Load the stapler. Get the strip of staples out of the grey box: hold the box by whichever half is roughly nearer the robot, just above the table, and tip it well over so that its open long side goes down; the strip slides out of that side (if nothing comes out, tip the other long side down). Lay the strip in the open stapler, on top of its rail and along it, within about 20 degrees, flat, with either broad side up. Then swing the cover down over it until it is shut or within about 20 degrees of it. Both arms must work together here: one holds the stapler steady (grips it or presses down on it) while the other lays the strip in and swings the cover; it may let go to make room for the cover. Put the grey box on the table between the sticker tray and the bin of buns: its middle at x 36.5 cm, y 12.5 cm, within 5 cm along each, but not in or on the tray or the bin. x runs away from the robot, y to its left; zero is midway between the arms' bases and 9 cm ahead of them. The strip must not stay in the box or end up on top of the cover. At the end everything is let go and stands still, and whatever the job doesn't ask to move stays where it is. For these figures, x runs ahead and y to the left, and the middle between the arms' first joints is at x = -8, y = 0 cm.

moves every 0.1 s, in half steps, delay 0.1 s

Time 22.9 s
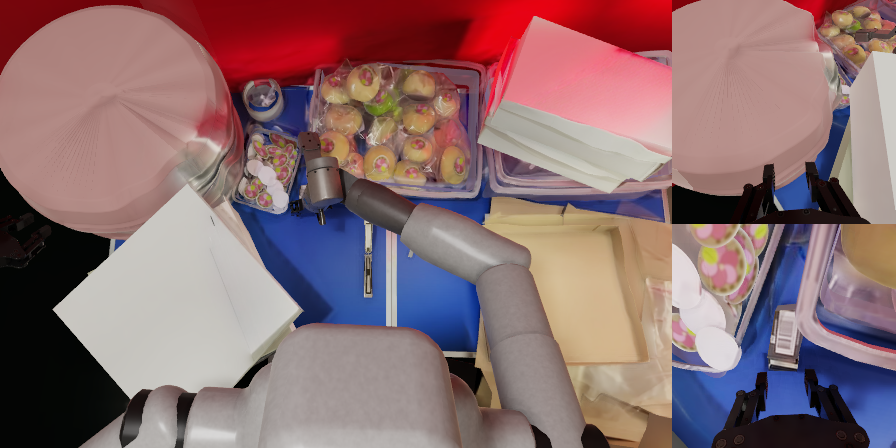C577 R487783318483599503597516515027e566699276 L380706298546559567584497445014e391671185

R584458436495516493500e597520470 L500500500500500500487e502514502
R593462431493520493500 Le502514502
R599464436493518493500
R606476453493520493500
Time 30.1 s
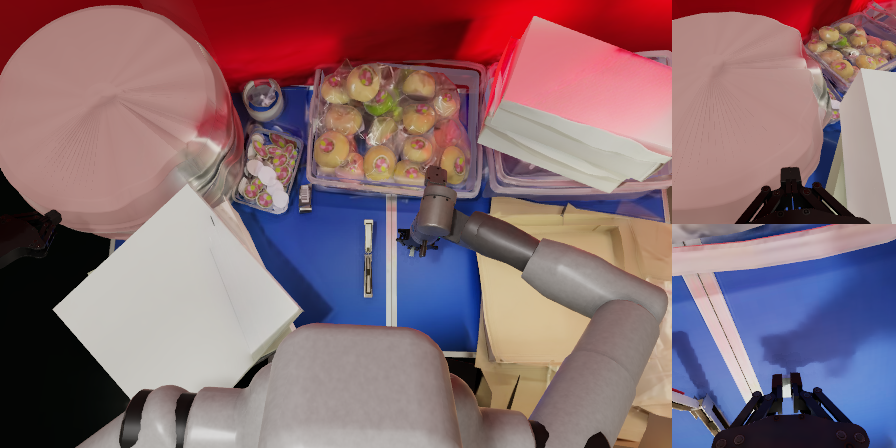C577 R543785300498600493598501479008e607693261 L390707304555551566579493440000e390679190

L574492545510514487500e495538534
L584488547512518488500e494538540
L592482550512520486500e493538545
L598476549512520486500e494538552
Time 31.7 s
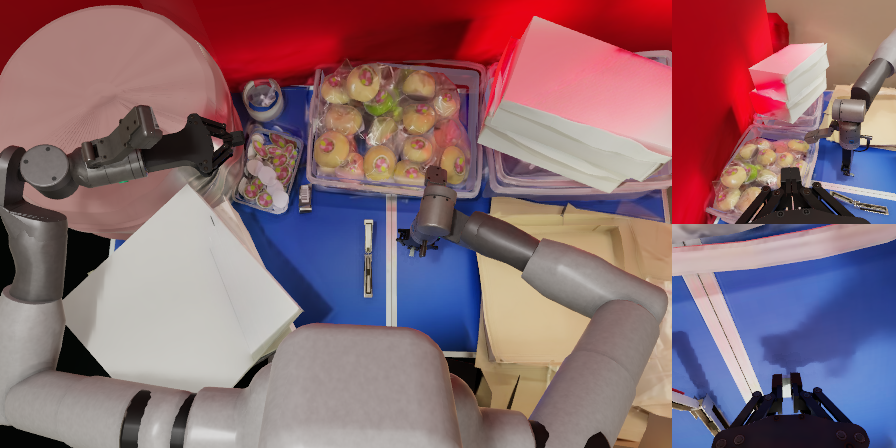C577 R543785300498600493598501479008e607693261 L473677323595522524522509403000e387692236

L581458470516524513500e493460558
L572466466516520515500e495456550
L562472465514518516500e493452544
L552478465513516518500e494450538
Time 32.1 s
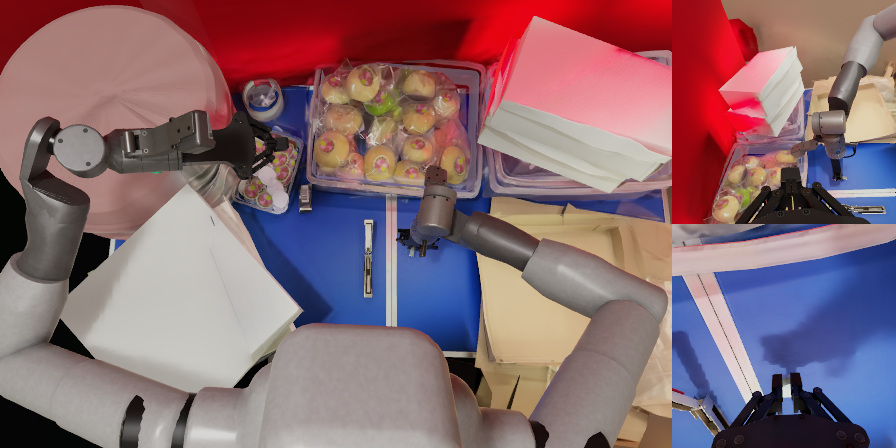C577 R543785300498600493598501479008e607693261 L488671316595530511505520402000e386684247

L543484468513514518500e493448531
L535490469511510518500e492448523
L526494472511508518500e494448515
L520498475511506518500e492448511
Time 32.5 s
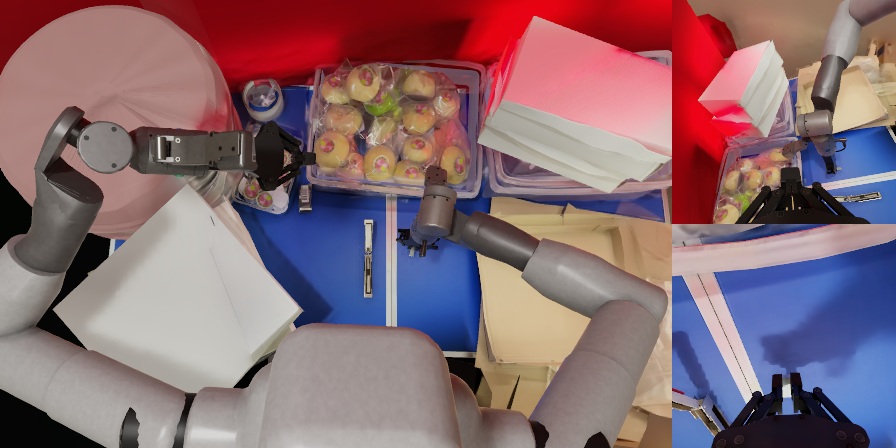C577 R543785300498600493598501479008e607693261 L495669310592539507496527404000e385676252

L513500480510504518500e493450505
L507502483510502518500e492454499
L500500486510500516500e493458493
L496502487508498513500e492462489
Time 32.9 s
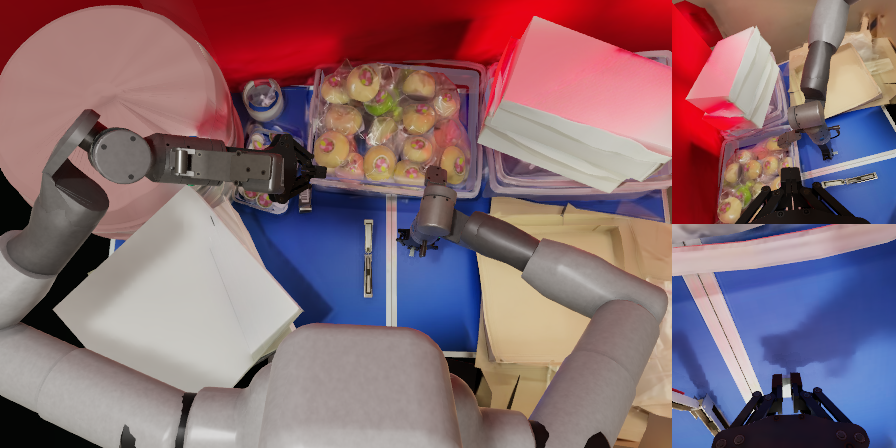C577 R543785300498600493598501479008e607693261 L497669306586551507489533406000e383665253

L493502491508496511500e492466485
L493502493506496511500e492468485
L491502493507496509500e494472485
L491500495507496507500e494476483
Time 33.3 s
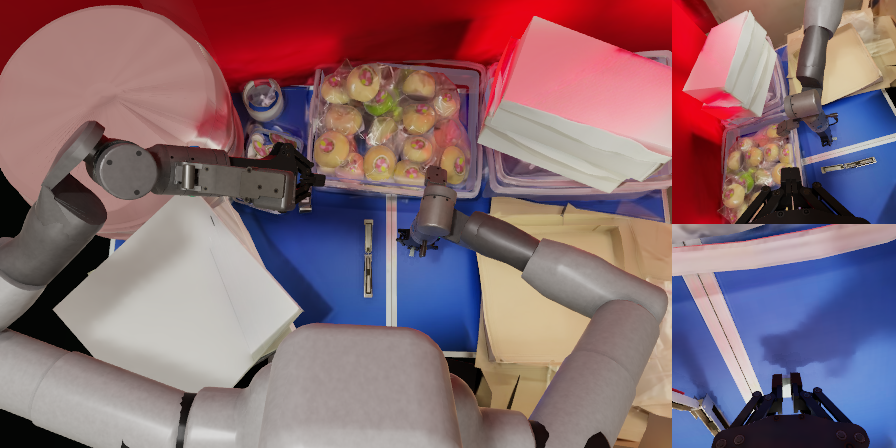C577 R543785300498600493598501479008e607693261 L496670304582556511488536407000e382660251

L488500496505496507500e494480483
L490500499503494507500e496484485
L490500499503494505500e496486485
L490498499504496503500e496490485
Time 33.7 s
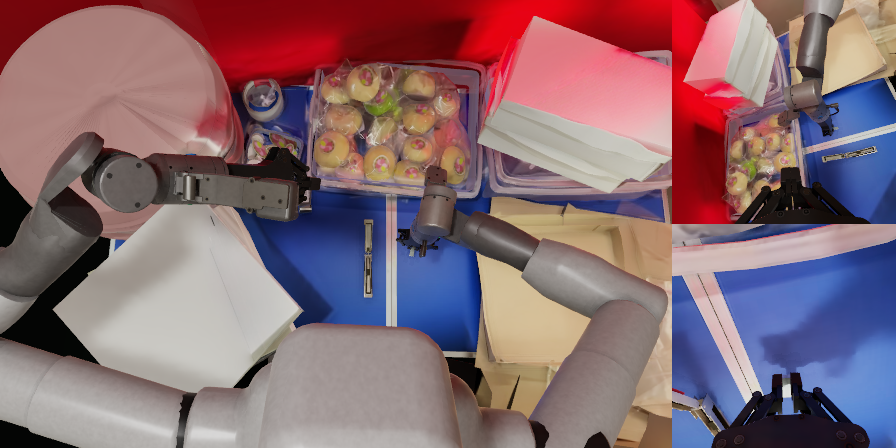C577 R543785300498600493598501479008e607693261 L495671303578560516489538408000e381656248

L492498499504496503500e496492485
L494498499e498494490
L494498499e497496491
L494498501502498500500e497496491
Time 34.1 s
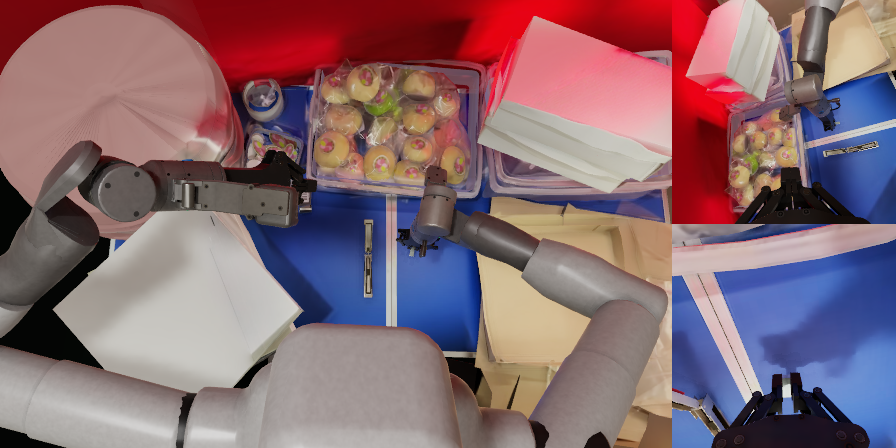C577 R543785300498600493598501479008e607693261 L493671302577561518490539409000e381654246

Le499498496
Le500500498
hold
hold
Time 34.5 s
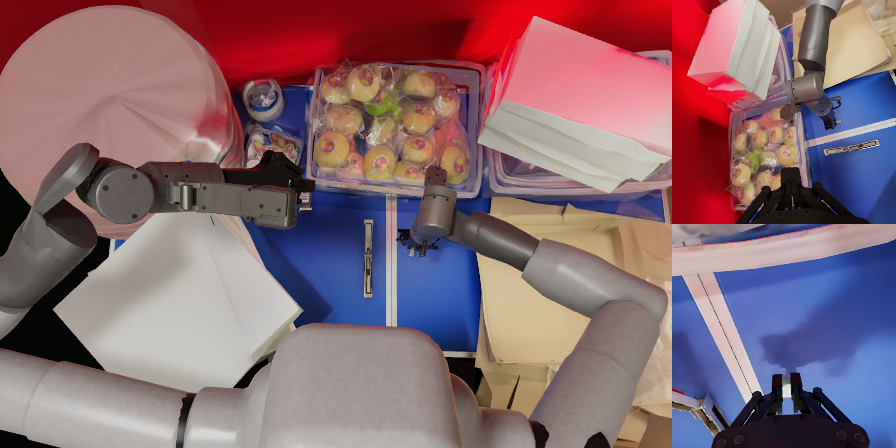C577 R543785300498600493598501479008e607693261 L493670302577561518490540409000e381654246

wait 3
L504504501e501498504
L510518501497502506500e506494517
L520540503492504511500e513490536
L530560504492506515500e520486554
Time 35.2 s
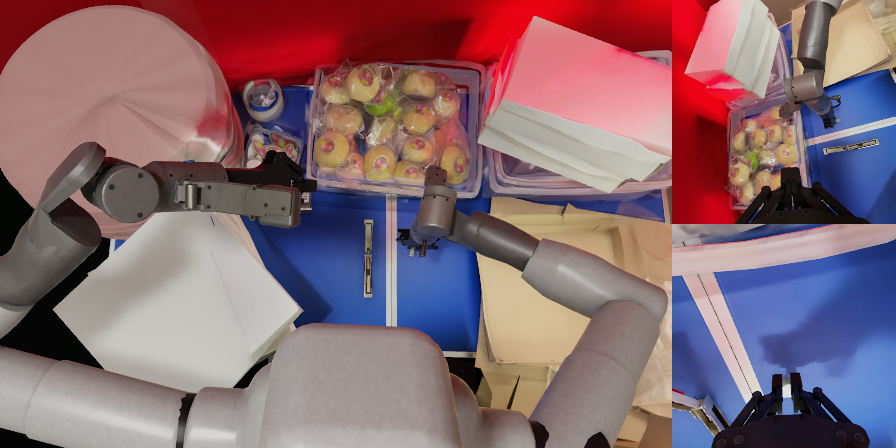C577 R543785300498600493598501479008e607693261 L495674303575564517488538408000e382653249

L538582504489510519500e529484565
L545602497488512525500e539484579
L548620491490514529500e551484589
L547634481489516533500e563488592
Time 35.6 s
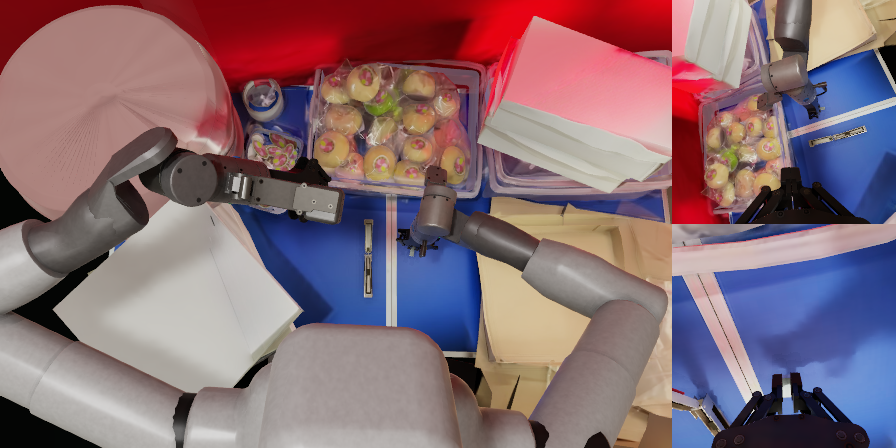C577 R543785300498600493598501479008e607693261 L503693303565576508476530408000e390650264

L543646472491518535500e577492596
L538654463496522538500e589496594
L531658454498526540500e602500592
L524658447502530541500e613506586
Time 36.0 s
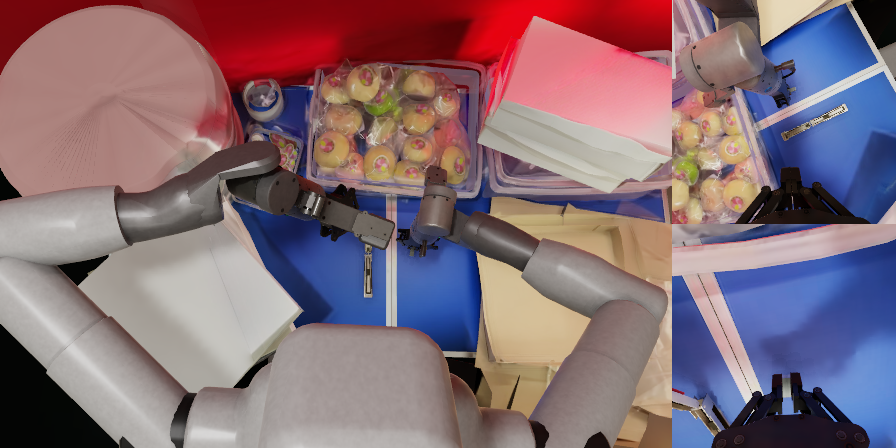C577 R543785300498600493598501479008e607693261 L510719299547588499459521411000e403649279

L515654444506532541500e622514575
L505644440510534538500e626518561
L500634443515538535500e628522549
L496622447517540533500e628524535
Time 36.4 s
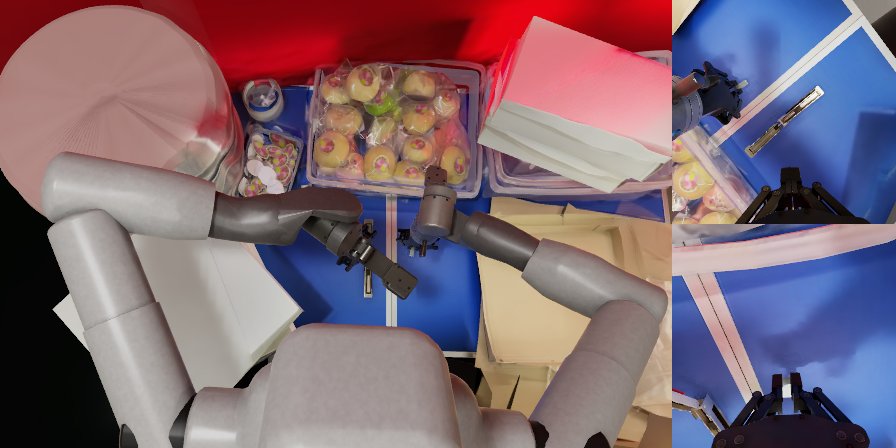C577 R543785300498600493598501479008e607693261 L513752287518598499433512427000e430652294

L497606451518538529500e626526523
L498592457519538523500e618526512
L499578465520538517500e605524502
L500564470518536515500e594522494
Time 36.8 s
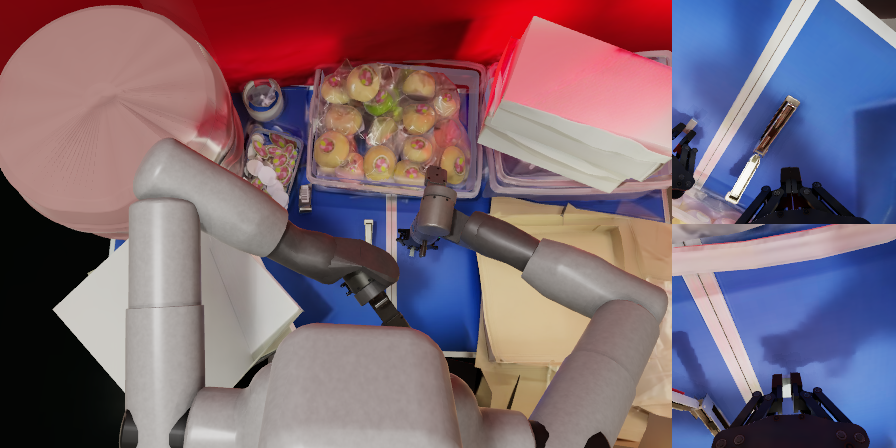C577 R543785300498600493598501479008e607693261 L513768280504599509416508446000e451656298

L504552476514532512500e580520490
L507540481513526508500e564516489
L506526489510518503500e546512491
L503516492506512503500e527506494
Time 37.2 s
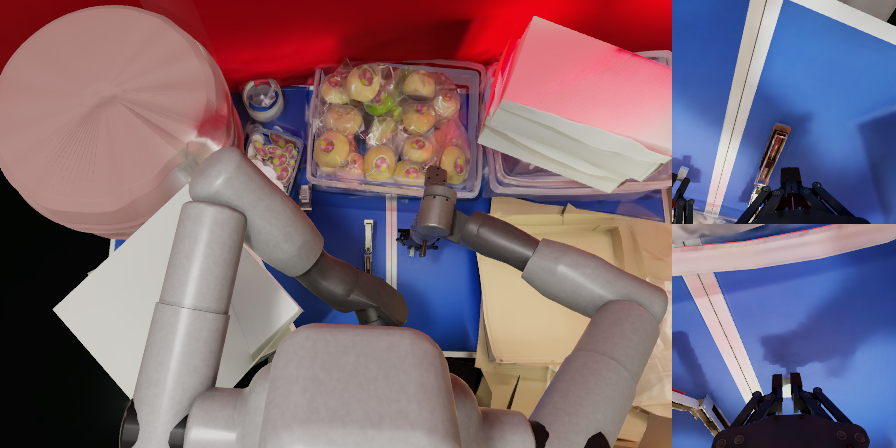C577 R543785300498600493598501479008e607693261 L514778275501598519407507465000e466660297

L500506500504504503500e513502496
hold
hold
hold
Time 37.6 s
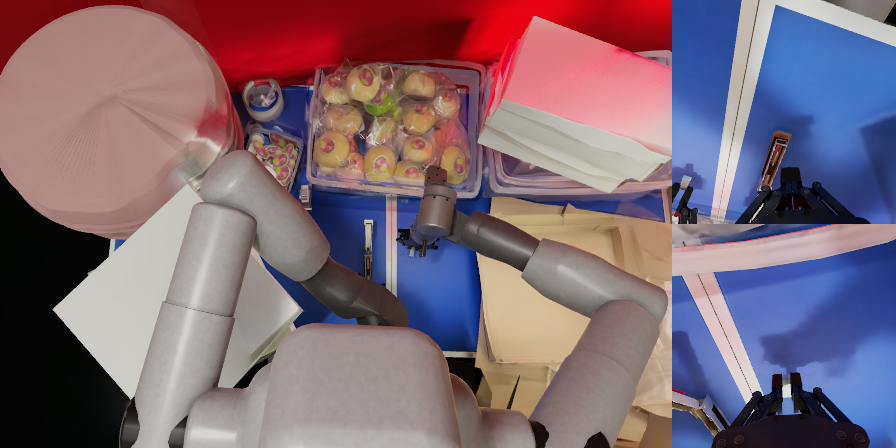C577 R543785300498600493598501479008e607693261 L515779275500598521405507468000e469660296

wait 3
R483492493500496502500
R466484487502492502500
R435474474501484506500
R412470465501478508500
R409482460501480508500
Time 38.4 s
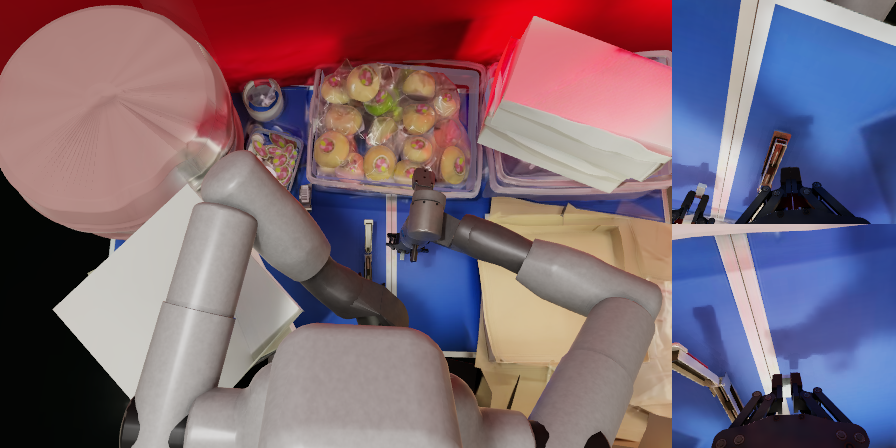C577 R532780296495600494599504488008e604694263 L515779275500598521405507468000e469660296

R413494463501482508500
R438504468499486506500
R457504477499490504500
R479504489
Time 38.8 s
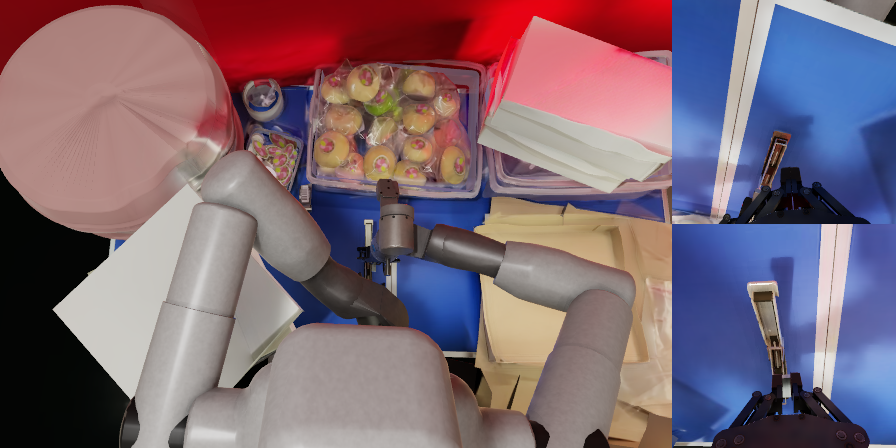C577 R519779291492599494600508497008e599697266 L515779275500598521405507468000e469660296

R491504493
R499504496
R499502496
R498502498
R498502498
R498502498
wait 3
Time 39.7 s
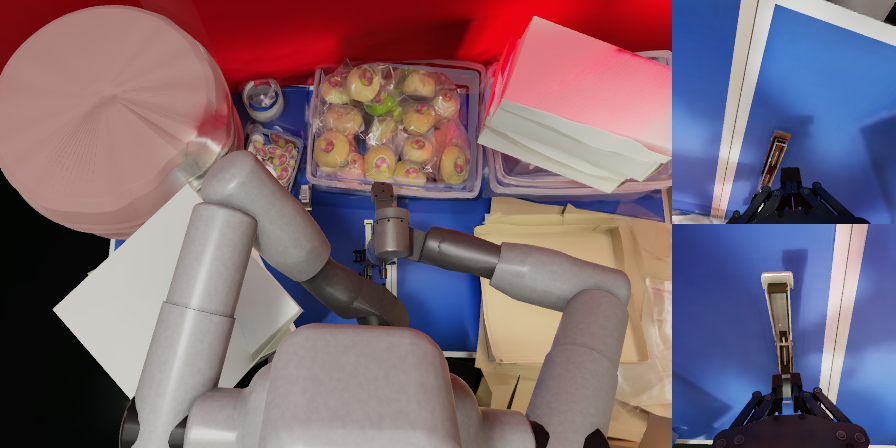C577 R518780290491599494600509498008e598697266 L515779275500598521405507468000e469662296

L506512499e498518500
L518536501e498548498
L521542497e499556496
L511526494e498532498
L503508494
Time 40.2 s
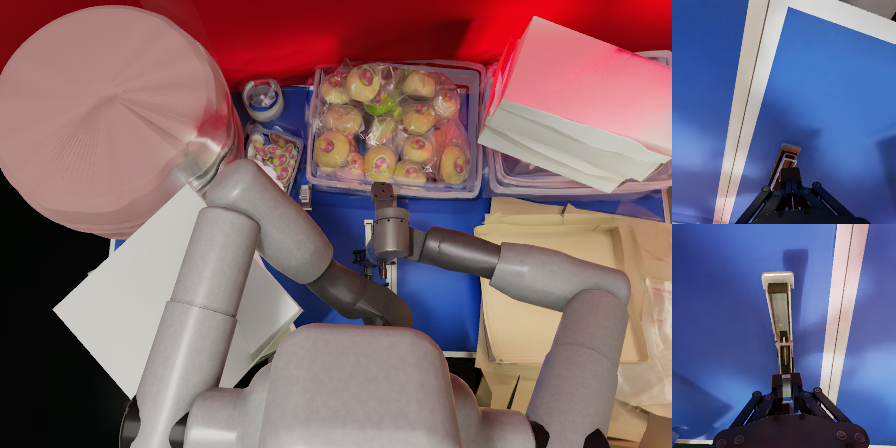C577 R518780290491599494600509498008e598697266 L517785275500598521405507468000e469668295

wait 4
L502502500
L502506500
L500508500
L500510500
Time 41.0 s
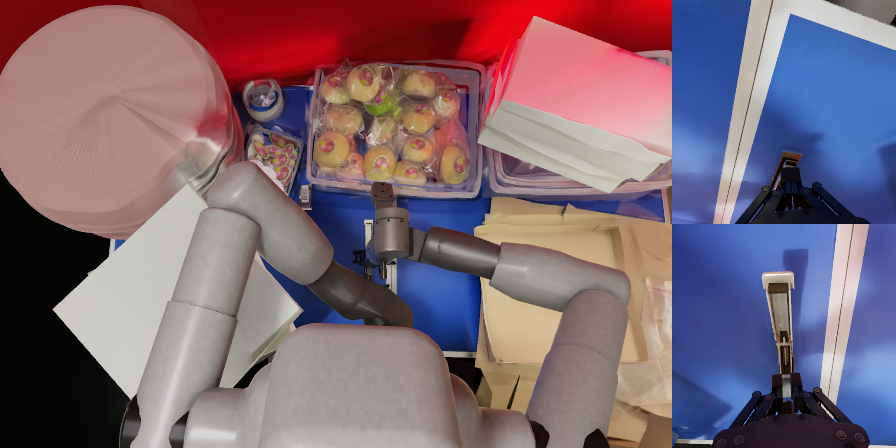C577 R518780290491599494600509498008e598697266 L517786275500598521405507468000e469669295

L500510500
L502506500
L500502500
L500498500
L500496500
hold
L500500500
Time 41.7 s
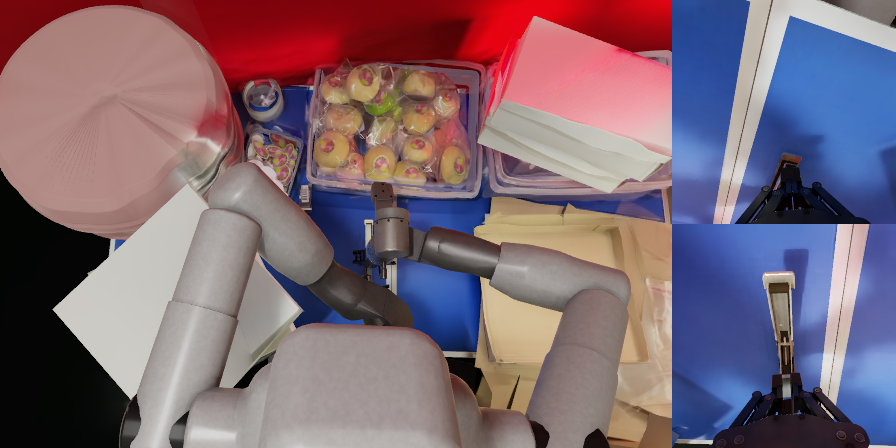C577 R518780290491599494600509498008e598697266 L517786275500598521405507468000e469670295

hold
L500502502
hold
L500506500
L500508500
L500508500
L500504500
L500500500
L500496500
L498496500
hold
L500502500
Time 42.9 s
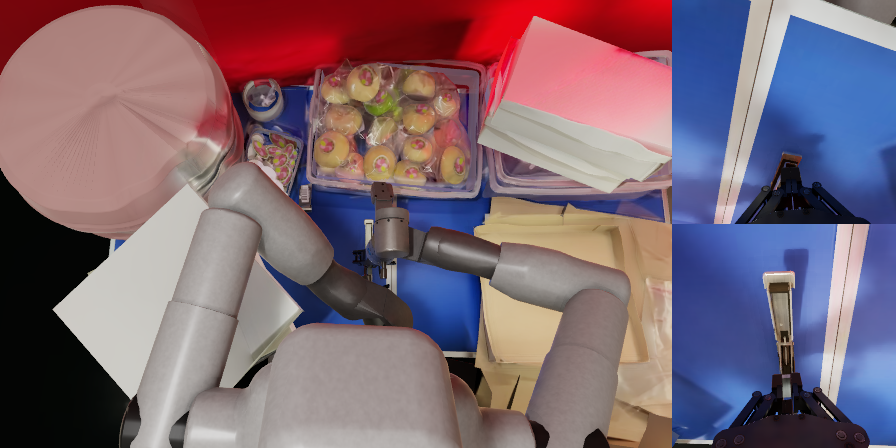C577 R518780290491599494600509498008e598697266 L517786275500598521405507469000e469670295

L500506500
L500508500
L500506500
L500504500
